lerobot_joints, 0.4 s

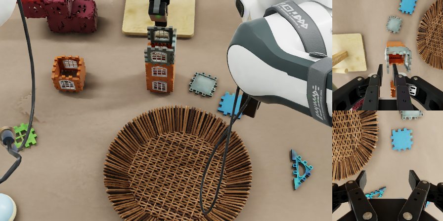R joints 3 -1 23 -125 1 123 -40, 463 -142 121, 0 0 -100, 91 -42 0, 72. L joints -16 28 -23 -78 11 103 57, 594 34 181, 0 0 -100, -100 7 0, 22. Camera -7 2 867, 50 2 -86, 4 -100 0
{"right_j1.pos": 3.3, "right_j2.pos": -1.4, "right_j3.pos": 22.6, "right_j4.pos": -125.4, "right_j5.pos": 1.4, "right_j6.pos": 123.1, "right_j7.pos": -39.5, "right_grip.pos": 82, "left_j1.pos": -16.2, "left_j2.pos": 27.8, "left_j3.pos": -22.7, "left_j4.pos": -78.1, "left_j5.pos": 11.3, "left_j6.pos": 103.1, "left_j7.pos": 56.5, "left_grip.pos": 25}

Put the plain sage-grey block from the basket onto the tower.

{"right_j1.pos": 3.3, "right_j2.pos": -1.4, "right_j3.pos": 22.6, "right_j4.pos": -125.4, "right_j5.pos": 1.4, "right_j6.pos": 123.1, "right_j7.pos": -39.5, "right_grip.pos": 82, "left_j1.pos": -16.2, "left_j2.pos": 28.2, "left_j3.pos": -22.9, "left_j4.pos": -77.4, "left_j5.pos": 11.5, "left_j6.pos": 102.7, "left_j7.pos": 56.4, "left_grip.pos": 25}
